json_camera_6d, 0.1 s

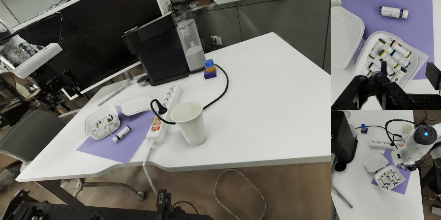R -327 -28 600, 53 67 53, -50 74 -45, 62. Camera 357, -38 -77 -52
{"arm": {"position": [-0.327, -0.028, 0.600], "rotation": [0.689, 0.026, -0.725, -0.497, 0.745, -0.445], "gripper": 0.062}}

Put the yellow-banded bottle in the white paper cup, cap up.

{"arm": {"position": [-0.313, -0.019, 0.634], "rotation": [0.792, -0.148, -0.592, -0.325, 0.720, -0.613], "gripper": 0.054}}
